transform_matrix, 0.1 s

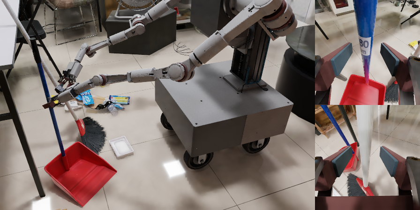R 827 -299 358, 56 63 -54, 65 -74 -19, 54. L 887 -56 453, 70 -49 -51, -58 -82 0, 54. Base. Camera 779 1176 1209, -28 -78 -56, -94 34 0
right matrix: 0.514 0.646 0.564 0.827 0.243 -0.741 0.627 -0.299 0.822 -0.185 -0.538 0.358; gripper: 0.054
left matrix: 0.416 -0.577 0.703 0.887 -0.298 -0.817 -0.494 -0.056 0.859 -0.004 -0.511 0.453; gripper: 0.054
base: 0.000 0.000 0.000

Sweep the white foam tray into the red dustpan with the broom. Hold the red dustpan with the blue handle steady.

right matrix: 0.514 0.646 0.564 0.829 0.243 -0.740 0.627 -0.297 0.822 -0.186 -0.538 0.357; gripper: 0.053
left matrix: 0.416 -0.575 0.704 0.889 -0.297 -0.818 -0.492 -0.057 0.859 -0.004 -0.511 0.451; gripper: 0.053
